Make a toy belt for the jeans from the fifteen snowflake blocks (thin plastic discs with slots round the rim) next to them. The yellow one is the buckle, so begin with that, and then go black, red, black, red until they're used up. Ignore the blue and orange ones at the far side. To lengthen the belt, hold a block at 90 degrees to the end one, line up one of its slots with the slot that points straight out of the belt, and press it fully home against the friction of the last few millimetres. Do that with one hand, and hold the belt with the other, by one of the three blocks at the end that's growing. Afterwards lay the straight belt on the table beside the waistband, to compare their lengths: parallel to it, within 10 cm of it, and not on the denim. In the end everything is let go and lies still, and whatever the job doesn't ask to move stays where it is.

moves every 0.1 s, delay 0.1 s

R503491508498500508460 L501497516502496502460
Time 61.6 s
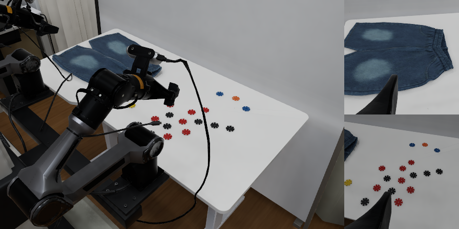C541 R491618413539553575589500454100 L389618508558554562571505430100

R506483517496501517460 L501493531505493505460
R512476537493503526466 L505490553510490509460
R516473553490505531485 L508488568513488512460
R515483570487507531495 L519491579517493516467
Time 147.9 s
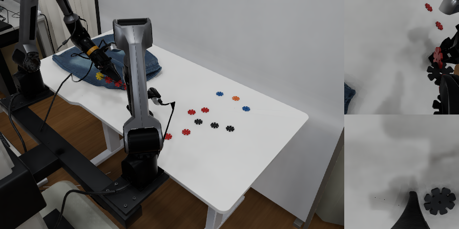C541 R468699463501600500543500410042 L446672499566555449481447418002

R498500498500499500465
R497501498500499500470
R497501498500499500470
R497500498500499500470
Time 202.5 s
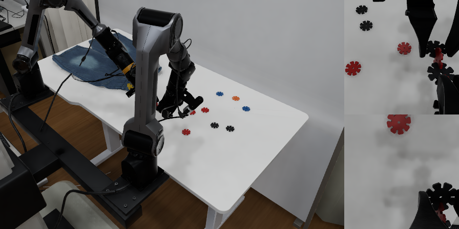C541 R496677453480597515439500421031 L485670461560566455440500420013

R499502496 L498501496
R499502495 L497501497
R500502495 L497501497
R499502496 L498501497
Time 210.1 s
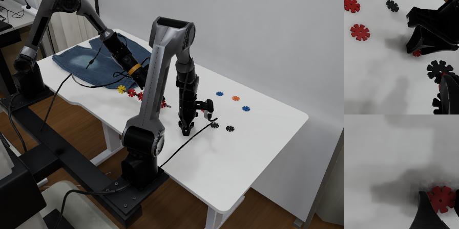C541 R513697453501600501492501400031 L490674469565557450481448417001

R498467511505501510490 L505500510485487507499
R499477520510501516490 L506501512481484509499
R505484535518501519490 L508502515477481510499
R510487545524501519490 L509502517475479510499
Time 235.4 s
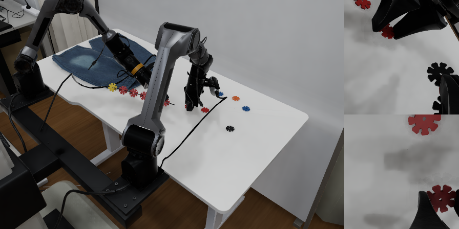C541 R516689477480597513505515401031 L494673471570552451501431428002

R501478497526516510490 L502506522474480511499
R491477501518512503490 L501506516481485508499
R483480503510507500490 L501505509490492504499
R480483504506503500490 L500505504495496503499
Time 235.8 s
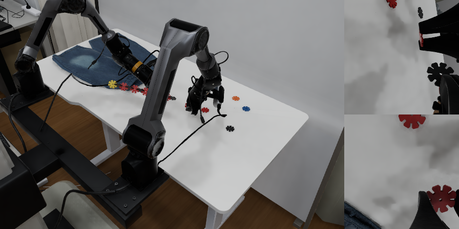C541 R515684475473587541485538409031 L495673478575547454523416451002

R484487504504501500490 L500505501498498502499
R487489503 L500506501
R492491502 L500506501
R495492502 L500506501
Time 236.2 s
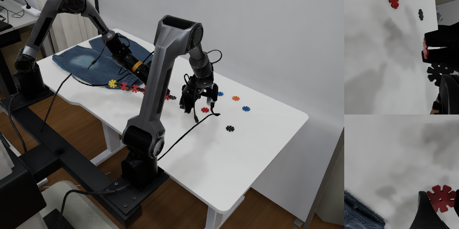C541 R510682475474586543485540410031 L495673479576547454525415454002

R498492502 L500505501
R498492502 L500503501
R498493502
R498493502
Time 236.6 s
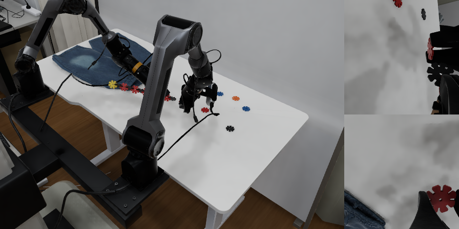C541 R510682475475586543484541410031 L495674479575547454526415455002

R498494502
R499496501
R499498500
hold
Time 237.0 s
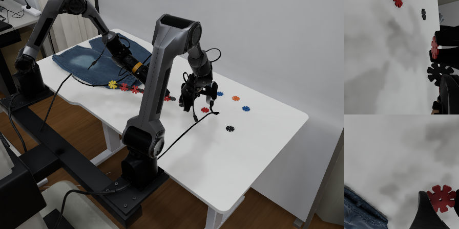C541 R510680476475586545484542411031 L495675479575547454526415455002

hold
R498500500
R497499500
R497499500
R496499500
R496500500
R496500500
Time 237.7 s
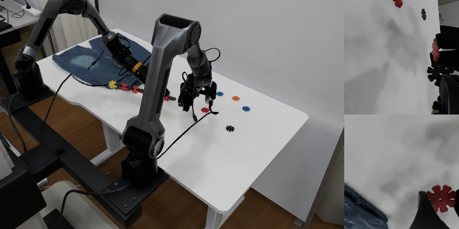C541 R509680476474586545484542411031 L495675479575547454526415455002

R497499500
R497499500
R497499501
R497499501
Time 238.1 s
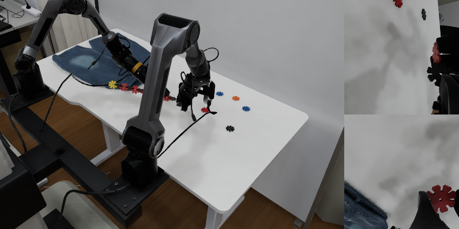C541 R507679476474585545484542411031 L495675479575547454526415455002

R497499501
R496499500
R496499500
R496499500
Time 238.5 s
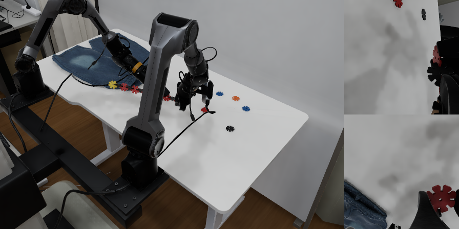C541 R506679476474585545485542411031 L495675479575547454526415455002

R497499500
R497499500
R497499500
R497499500
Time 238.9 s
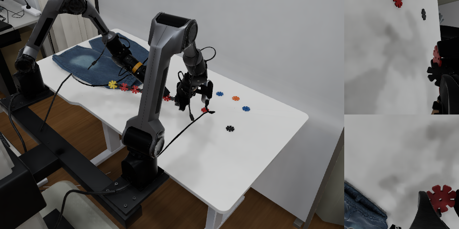C541 R506679476475586545484542411031 L495674479575547454526415455002

R497499500
R497499500
R497499500
R497500500
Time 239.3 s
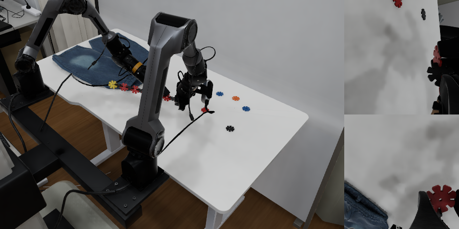C541 R506679476475586545484542411031 L495674479576547454526415455002

R498500500
R498500500
R498501500
R498500500
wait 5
R489499500500497502490 L502498501500499499499
R479498500500495505490 L505496503
R463496497499491509490 L509492505499497497499
R450493494498487514490 L514488508499496496499
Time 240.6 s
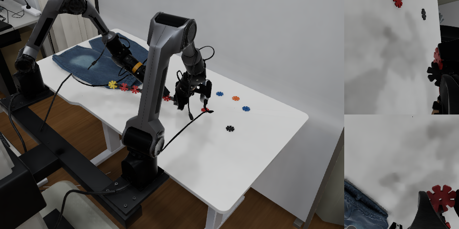C541 R504678476475586545484542411031 L495675479575547454526415454002

R439491491498484517490 L517486510499495495499
R429489488497482520490 L520483511498494494499
R430489488497482519490 L519483511498494495499
R432489489498482519490 L519484511498494495499
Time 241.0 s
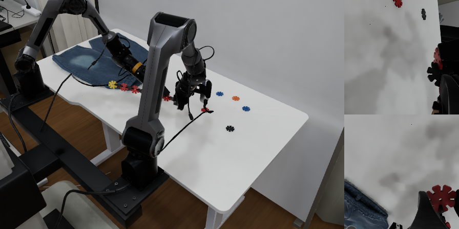C541 R504678476475586545484542411031 L495675479575547454526415454002

R432488490498482519490 L519484511498494495499
R432488490498482519490 L519484511498494495499
R433488490498482519490 L519484511498494495499
R433488490498482519490 L519484511498494495499
R432488490498482519490 L519484511498494495499
R432488490498482519490 L519484511498494495499
R465494496499491510490 L510491506499497497499
R498499501501499501490 L501499500500500499499
R501500500500500500490 L501499500500500500499
R504501500500501499490 L500500500
R504500500500501500520
R503500500500500500520
R515495496500501500516 L499499498503503499499
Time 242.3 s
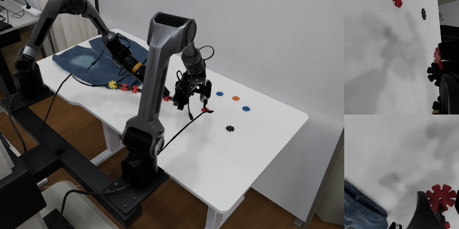C541 R503678476474586544484542410041 L495675479576547455526415454002

R532490492 L497499494506506497499
R554497490498500495500 L496498490511510495499
R570505491496497492500 L494496487515513494499
R580517485488492487500 L492495483518516492499
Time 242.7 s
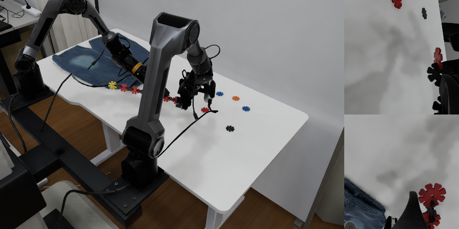C541 R509676474471586542486540409050 L495675479575549455522418448002

R584526476481489484500 L492493481520518491499
R586527468477490481500 L490492480521519490499
R587525464476492479500 L490493481521519491499
R582521466479496479500 L490493483519518491499
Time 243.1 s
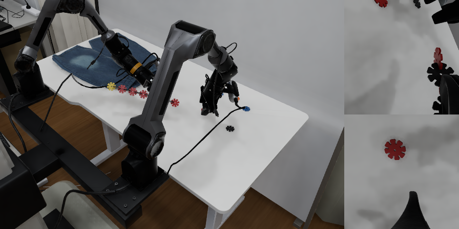C541 R532683467479596520505522403050 L493674475571552453504430429002

R576518469482498480500 L490494484517516492499
R554521479489500486500 L491495487513513493499
R536524488495501491500 L492495488510511495499
R522518495499501495500 L494495491506508497499
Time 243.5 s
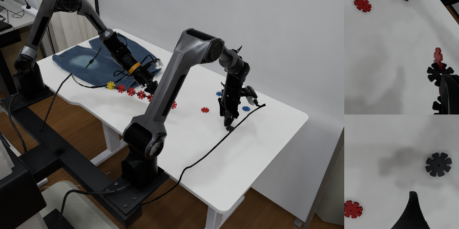C541 R550690458494600499513500401050 L491674472568555451487443419002

R518510500501502496500 L496495492503505498499
R519504502503502495500 L497496493502503499499
R518502503503502495500 L497496494501503499499
R517502502503502495500 L497495494
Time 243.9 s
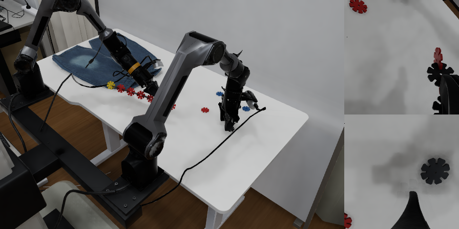C541 R550693456494600497513498401050 L490674471567556451484447417002

R517502502503502495500 L497495494
R514502502503502496500 L498496495
R509501501 L498498496
R505500500 L499499497
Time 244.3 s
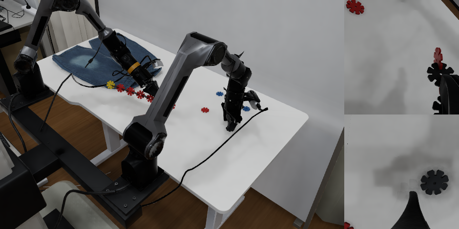C541 R554693457498600499512499401050 L490673470566556450482447417002

R502500500 L499499498
hold
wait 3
R498508500500499499500
R496515500500498498500
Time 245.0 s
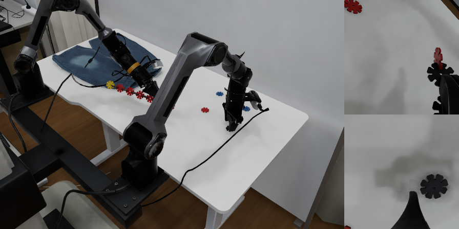C541 R555693457499600500511500401050 L490673470566556450482447417002

R496518500
R495518499
R494515498
R494513497
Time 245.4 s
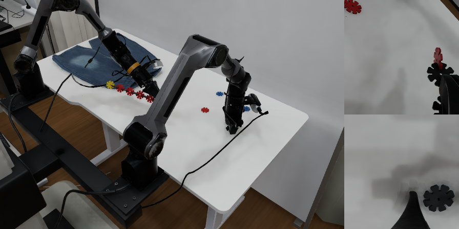C541 R555698457501600501512501401050 L490673470566556450481447417002

R495506498
R495504499
R495504499499500501460
R495504499499500501460
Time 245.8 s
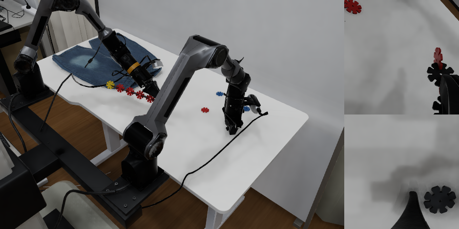C541 R555698457501600500512500401042 L490673470566556450481447417002

R494505499499500501466
R494505499499500501470
R494505499499500501470
R495504499499500501470
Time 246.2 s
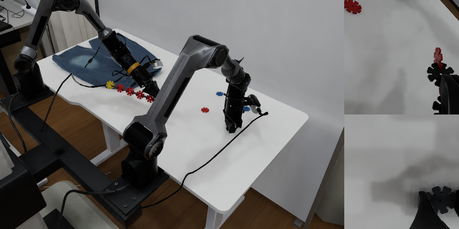C541 R556698457501600500511500401031 L490673470566556450481447417002

R497496499
R498487499500500501490
R492471498501502502490 L499499497505503498499
R487456498501504502490 L497499494509506496499
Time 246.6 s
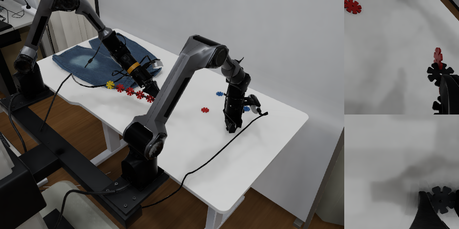C541 R555698457501600500511500401031 L490673469566556450481447417002

R462454495504516506490 L495499490515512494499
R439461492505527511490 L493501489520515493499
R418473484505537515490 L491502488525517491499
R411479479505542516490 L490501488527519490499
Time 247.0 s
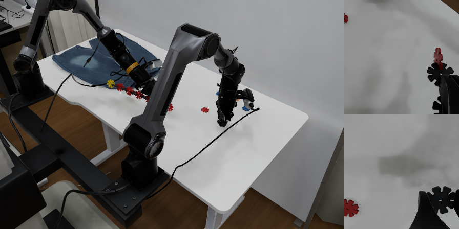C541 R542686453494600502493502400031 L488671465563558449466461414002

R416483476503542513490 L491501490526518490499
R423484476502540511490 L492501492524517491499
R437485490501531508490 L494502495519513493499
R447485503501522505490 L496503498515510495499
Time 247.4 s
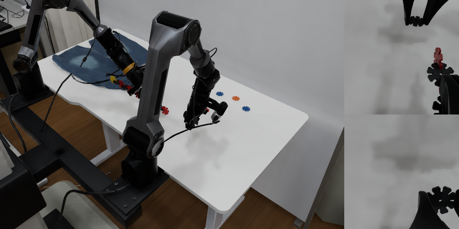C541 R513682444482598507451497413031 L485670460560563451445488417002

R464486513502512502490 L498503501510505497499
R476488515502507501490 L499504503506502499499
R486490513502503501490 L500503504504500500499
R490491510 L500503504503499500499
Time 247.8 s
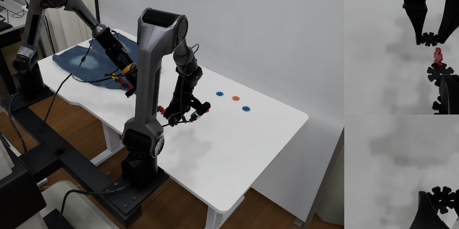C541 R501679446481598508440495420031 L484670459559565452439496421002

R495491509 L500503504
R498491508503502500490 L500503504
R499491507503501500490 L501502503
R500491507 L501501502
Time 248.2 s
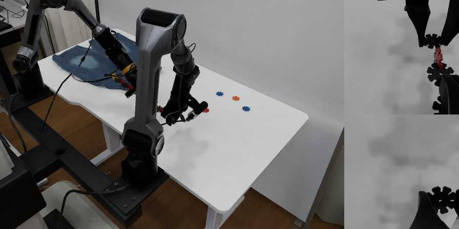C541 R499679447481598508439495421031 L484670460559566453439498421002

R500492506
R501492506
R500494505
R500496504
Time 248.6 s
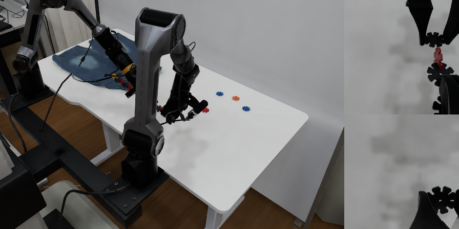C541 R500678448481598510439497421031 L484670460559566454439499420002

R499498502
R499499500
hold
hold
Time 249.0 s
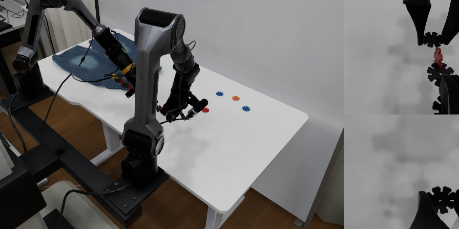C541 R500677449481598511439497421031 L484670460559566454440499420002

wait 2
R499500501
R499500501
R498500502
R498500502
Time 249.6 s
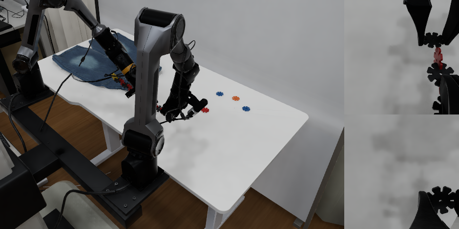C541 R499677449481598511439497421031 L484670460559566454440499420002

R497500502
R497500502
R497500503
R497500503
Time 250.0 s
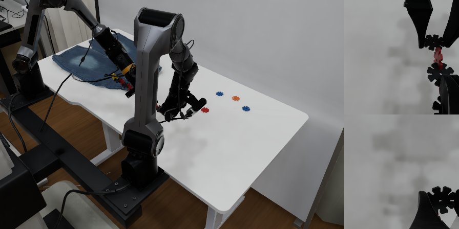C541 R498677449481598511439497421031 L484670460559566454440499420002

R497500503
R496500503
R496499503
R496499503
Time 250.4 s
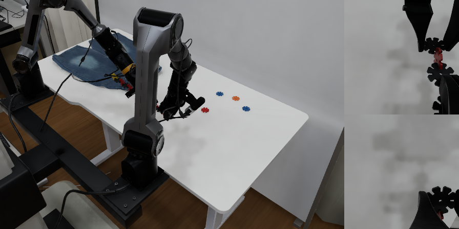C541 R497677451481597511439497421031 L484670460559566454440499420002

R498500502
R499500502
hold
hold
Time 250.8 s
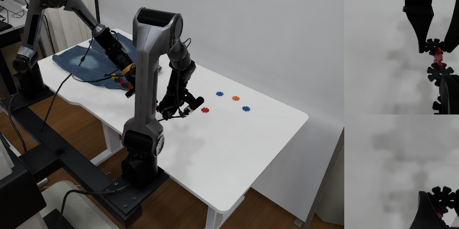C541 R496677451481598511438497422031 L484671460559566454440499420002

hold
hold
hold
hold
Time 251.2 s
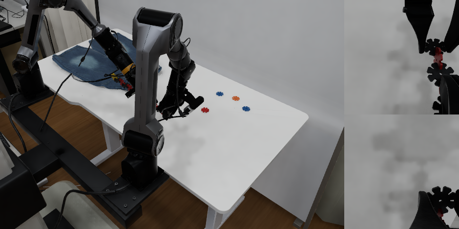C541 R496676451481598511439497421031 L484671460559566454440499420002

hold
R497500503 L502498499499501499499
R495499505 L504496498
R491498510502501501490 L506492493498502497499
R486496514503501502490 L508488487498503496499
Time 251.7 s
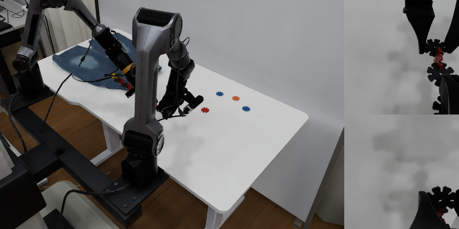C541 R496676452482598511439497421031 L484671461559566454440499420002

R484493518505501503490 L509484482497504495499
R482491521506501504490 L511480477495505494499
R482491519505501504490 L511479476494506494499
R483491518505501504490 L510480476494506494499
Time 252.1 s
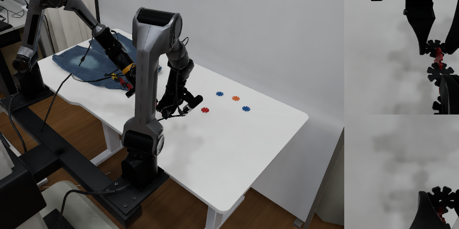C541 R496677452482598511439497421031 L484671461559567455440499420002

R483491517505501504490 L510479476494506493499
R483490517505501504490 L510479476494506493499
R483490517505501504490 L510480476494506494499
R483491517505501504490 L510480476494505494499
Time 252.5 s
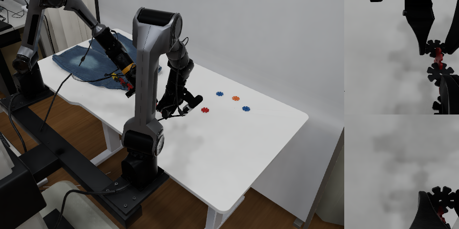C541 R496677453482598511439497421031 L484671462559567455440500420002

R483491517505501504490 L510479476494505494499
R483491517505501504490 L510479476494505494499
R492495506502501502490 L506489486496503497499
R501500494499500500490 L501497496498501499499
R501500494 L500498496
R502499494499500499490 L500499496498501500499
R501499494 L500499496498501500519
R501499494 L500498496498501500519
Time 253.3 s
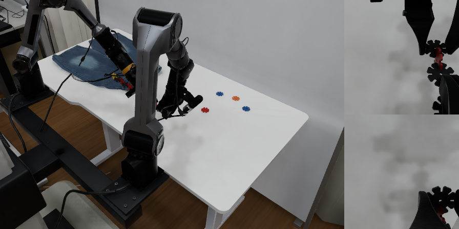C541 R496677453482598511439497421031 L484671461559567455440500420005

R501500495 L500499496499501500512
R501501494 L500499497
R501501494 L500499497
R501501494 L500499498
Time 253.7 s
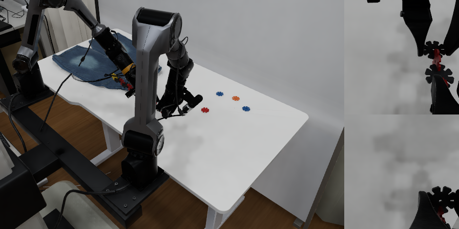C541 R496676453482598511438498421031 L484671461559567455440500420019

R501501494
R501501495 L502498497
R500501496 L504497496
R500501498 L508497494499500500500
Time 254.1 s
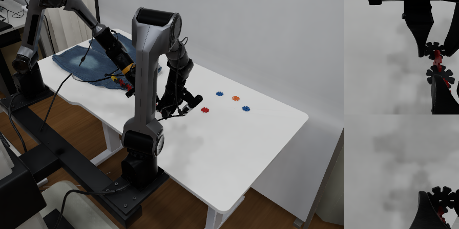C541 R496676452483598510439497421031 L485670460559566454439499421019

L511500492
L512504492499500501500
L511507492
L509510494500499502500
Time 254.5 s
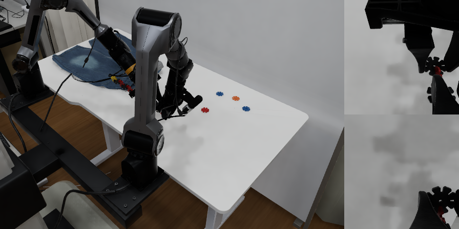C541 R496677451482598510439497421031 L489668457560565452439498421019

L508511495
L506511498
L505511500
L504510502
